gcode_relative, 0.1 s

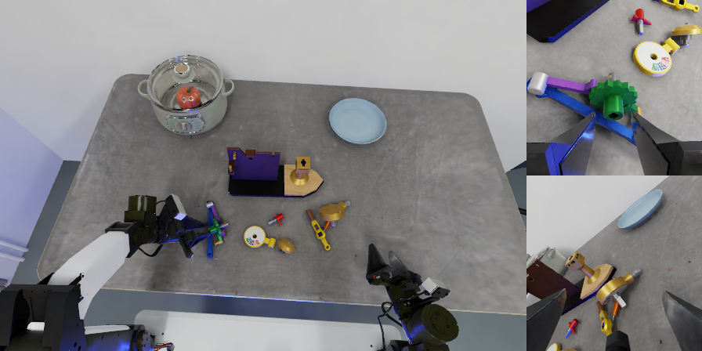R 232 -263 130, 95 22 -22, 2 -75 -67, 88. L 285 185 44, 26 -71 -65, -81 -53 26, 32. Camera 67 23 820, 46 1 -89, 5 -100 1

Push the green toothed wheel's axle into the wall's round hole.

T2 G91 G1 X1.5 Y-4.2 Z-4.3 A0.0 B0.0 C0.0 S31.2
